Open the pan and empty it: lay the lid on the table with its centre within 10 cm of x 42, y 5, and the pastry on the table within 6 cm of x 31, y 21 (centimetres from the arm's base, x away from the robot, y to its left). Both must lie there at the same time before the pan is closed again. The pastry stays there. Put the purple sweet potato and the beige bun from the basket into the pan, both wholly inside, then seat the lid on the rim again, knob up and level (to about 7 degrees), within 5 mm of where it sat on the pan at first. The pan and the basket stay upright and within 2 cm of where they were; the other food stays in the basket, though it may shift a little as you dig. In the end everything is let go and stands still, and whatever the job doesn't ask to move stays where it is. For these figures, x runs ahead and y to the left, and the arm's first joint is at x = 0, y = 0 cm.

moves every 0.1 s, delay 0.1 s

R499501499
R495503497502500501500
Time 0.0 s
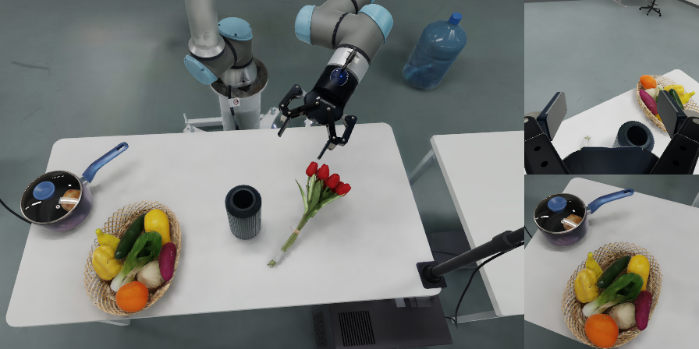C561 R517635335449536422585513450088

R489506493505501503500
R481511489509501505500
R472515484513502506500
R463519480517502508500
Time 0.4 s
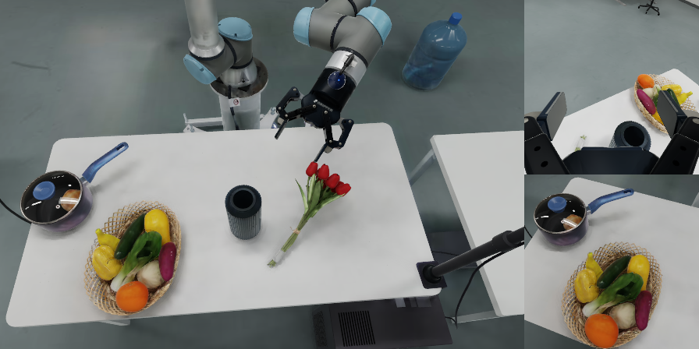C561 R515637333447538424585517450088

R454524476521502509500
R445528474524502510500
R437532472527501510500
R428536471530500509500
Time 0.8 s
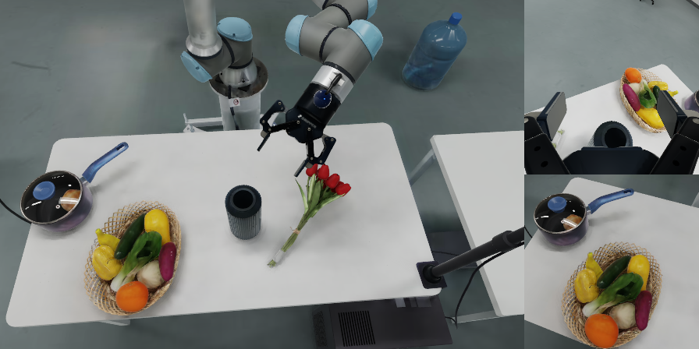C561 R504642328443545432582532453088

R420539471533500508500
R413542473536499507500
R406545475537497506500
R400547478539496504500
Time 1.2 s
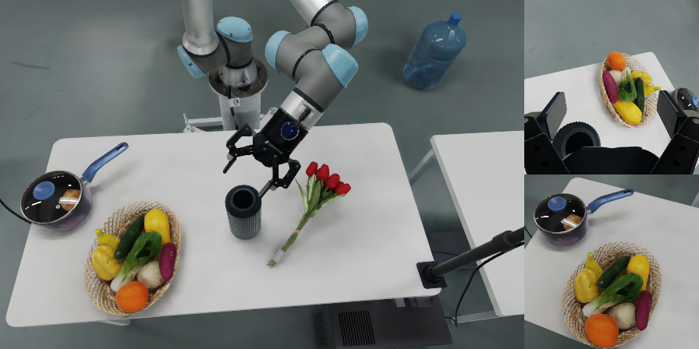C561 R486652321439558446579549463088

R394548482539494501500
R389549486539493498500
R385550492538492495500
R382550497537490492500
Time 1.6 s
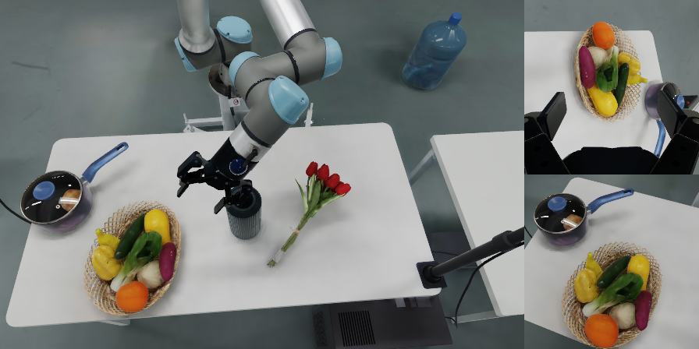C561 R457665316440573467579560488088

R380550503535489489500
R379549508533487487500
R379548514530486484500
R380546519527486482500
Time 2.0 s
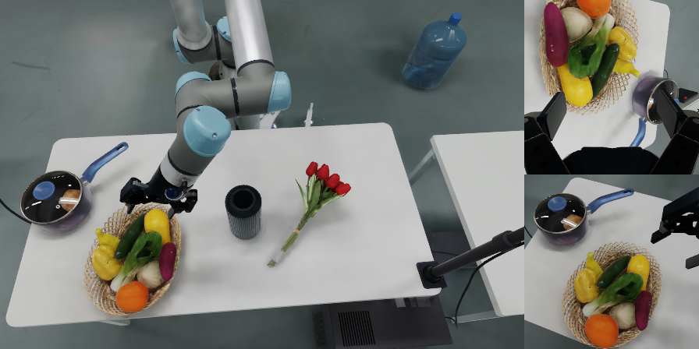C561 R428677316449585486584553513088

R382545524524485481500
R385542528520485480500
R388540532517485479500
R392537536513485479500
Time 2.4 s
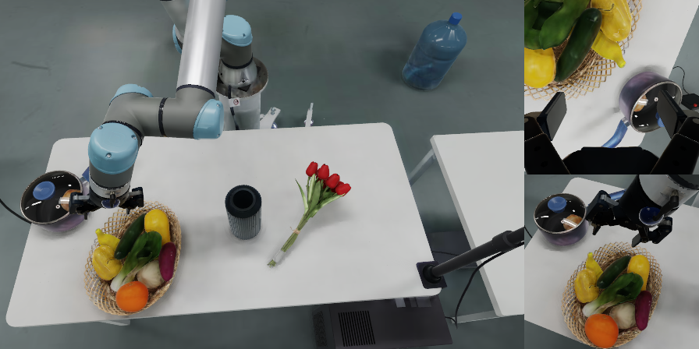C561 R404687321462593497588537530088

R398535538510485479500
R404532540507485480500
R410529540504486481500
R417526540502487483500
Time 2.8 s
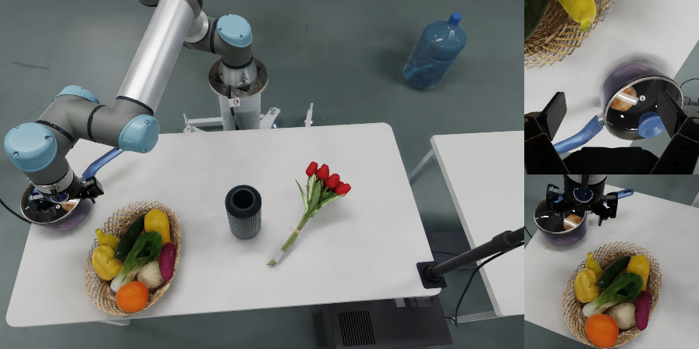C561 R376696331481598503588516546088

R425523539500488485500
R434520537499490487500
R443517533498491488500
R453513528498493490500
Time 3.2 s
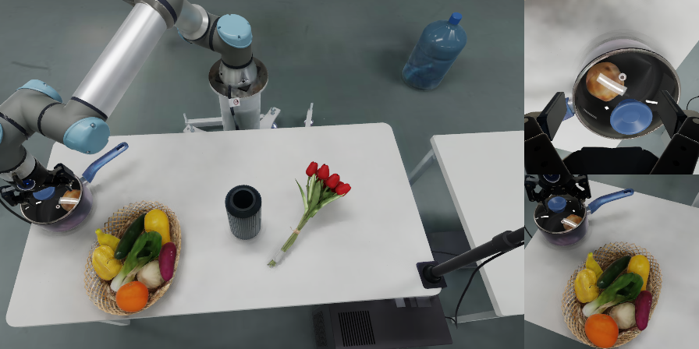C561 R358702340493600502584505554088

R463510523498494492500
R473507517498496495500
R483504511499497497500
R490503506
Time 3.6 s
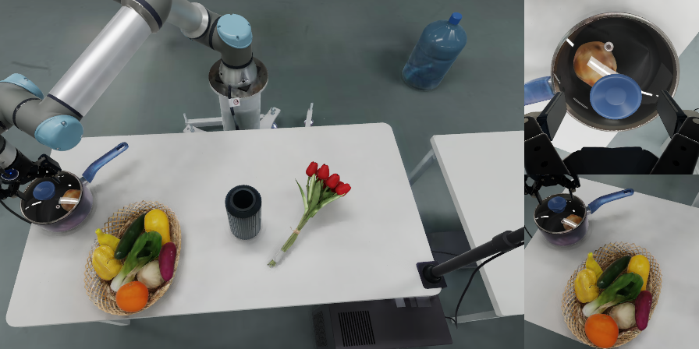C561 R350704345499600501582500557088

R495501503
R497501501
hold
hold
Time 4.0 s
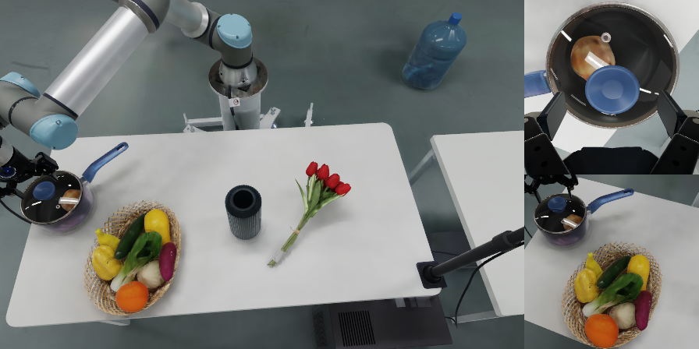C561 R348704346500600501581500558088

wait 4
R501506500
R501512500
R501517500
R501517501
R501517501
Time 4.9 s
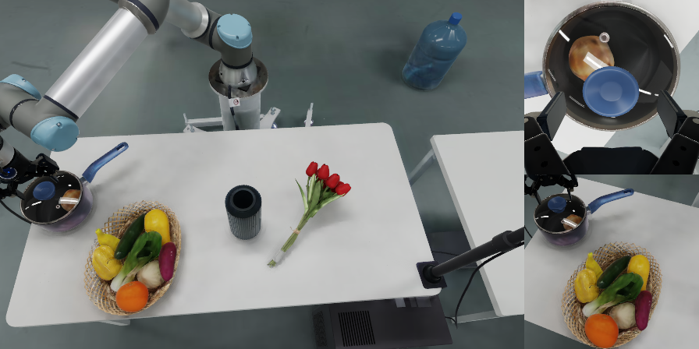C561 R348706346500600500581500558088

R500516501
R500514501
R500513501
R500509501500500500460
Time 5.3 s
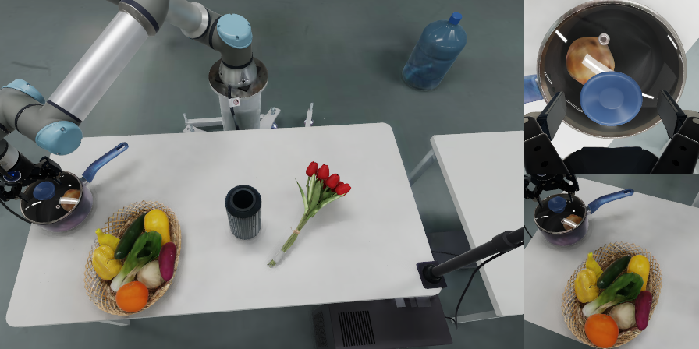C561 R348710346500600500581500558088

R500506501500500500460
R501503500500500500460
hold
R501501500500500500460
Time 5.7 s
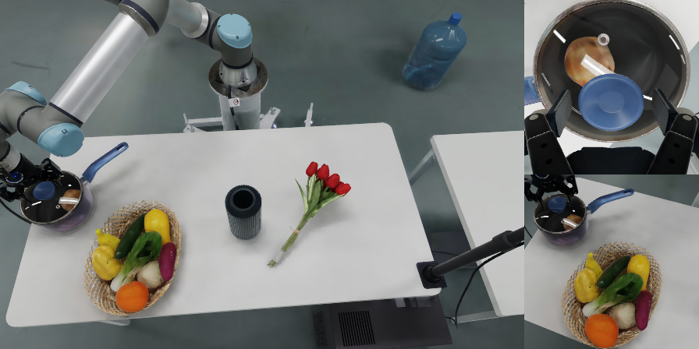C561 R348712346500600500581500558065

R501500500500500500460
R501496500500500500460
R501493500500500500460
R501487500500500500460
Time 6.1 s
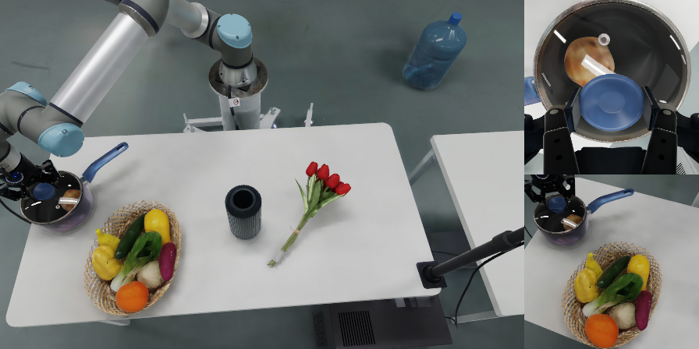C561 R348712346500600500581500558059

R501482500
R500476500
R500472499
R500471499
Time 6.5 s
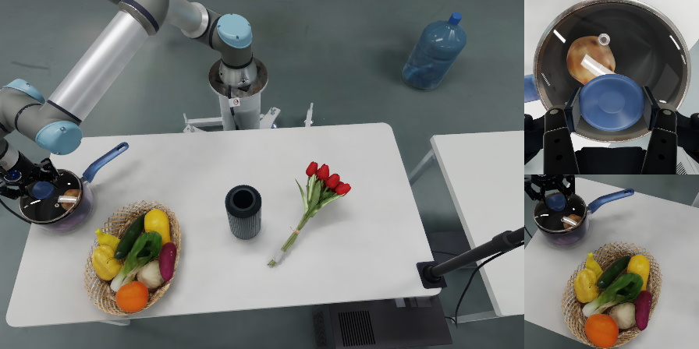C561 R348709346500600501581499558059

R500474499
R500479499
R500485499
R500490499
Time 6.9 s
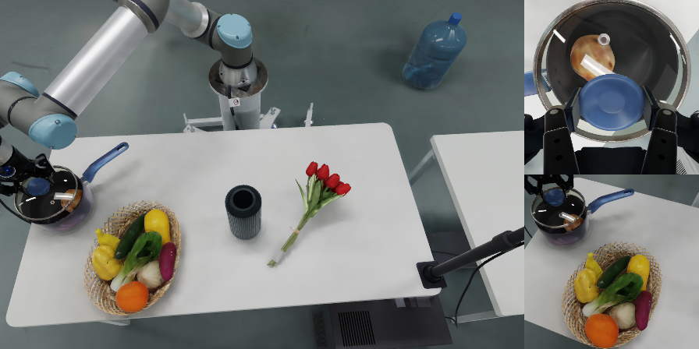C561 R348704346500600501581500558059

R500493499
R500494499
R500495500
R500497500
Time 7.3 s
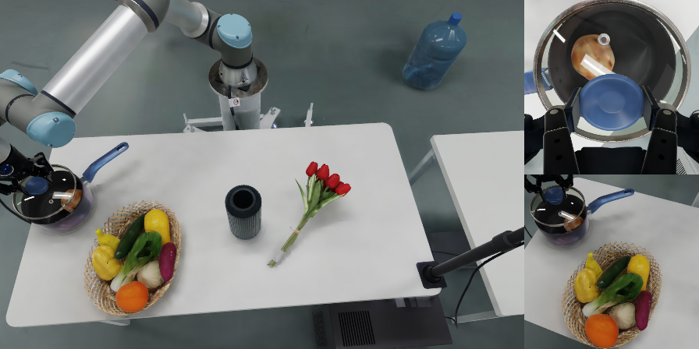C561 R348702346500600501581500558059

hold
hold
hold
hold
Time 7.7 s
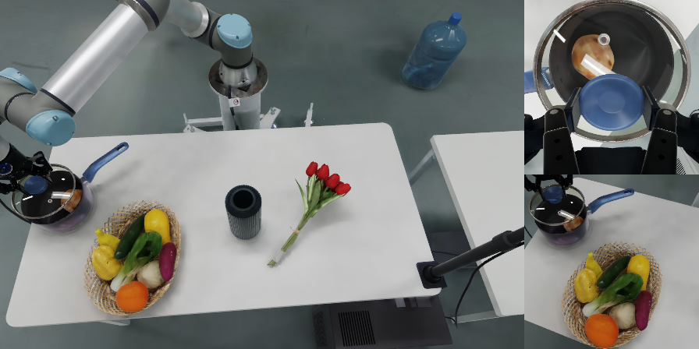C561 R348702346500600500581500558059

hold
R504501499
R517499498
R536497497
R559494497
R582493499
R603493504
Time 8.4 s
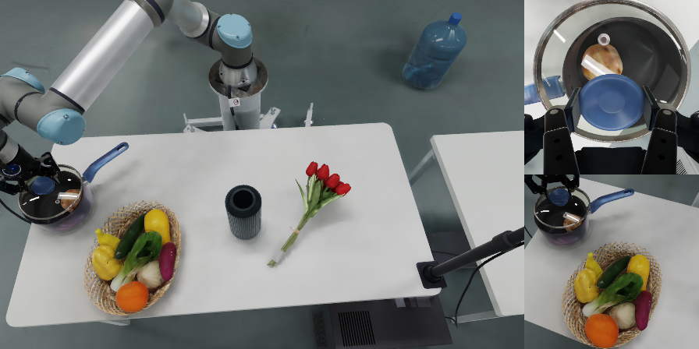C561 R358701345500600500581500558059

R620494513
R632497524
R603499523
R607503533
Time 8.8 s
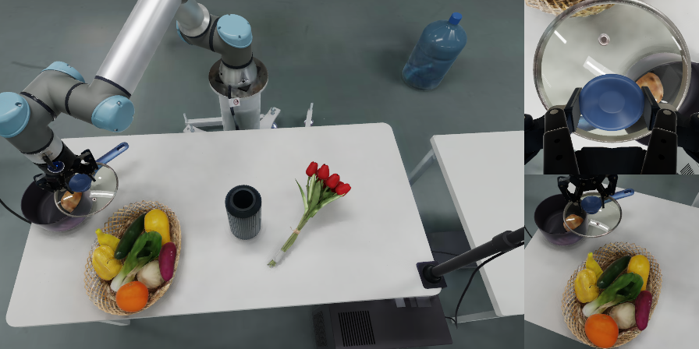C561 R383699347500600500581500558059

R609508544
R616514557
R591513549
R589517557
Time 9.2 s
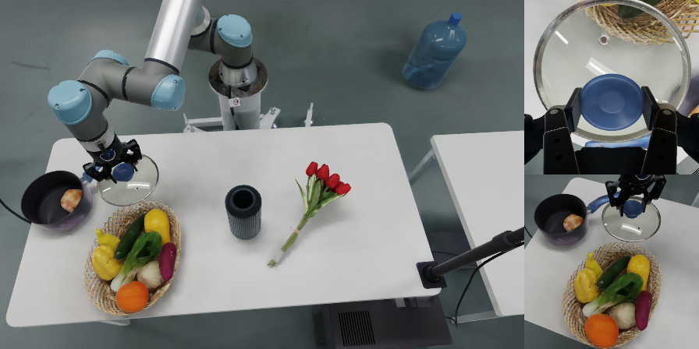C561 R413701358500600500581500558059

R584521563
R582525571
R576528574
R565528571
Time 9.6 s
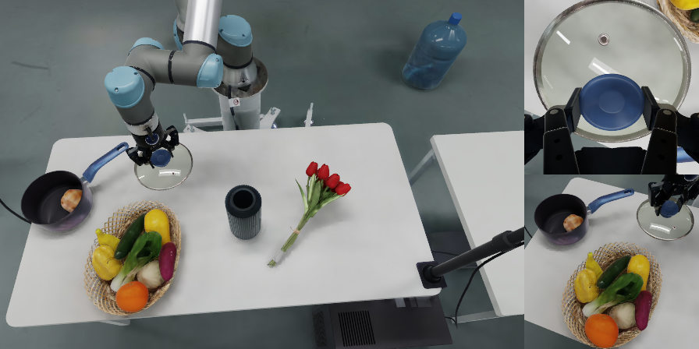C561 R431705371500600500581500558059

R551525561
R536520546
R522514530
R512508518
